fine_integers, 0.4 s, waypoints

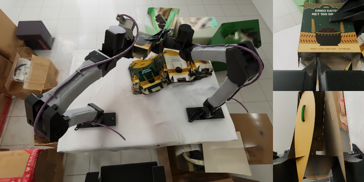R 348 14 219, 40 91 -14, -27 -4 -96, 46. L 290 95 248, 77 -50 -40, -49 -86 15, 0. Camera -176 132 776, 41 -7 -91, -8 -100 4
34804,1425,21895,-16279,5443,-1318,4610,29044,9504,24843,22861,-4805,14306,0

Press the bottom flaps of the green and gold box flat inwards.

34846,1514,22067,-16262,5415,-1357,3994,27992,10166,25160,23026,-4701,14193,0
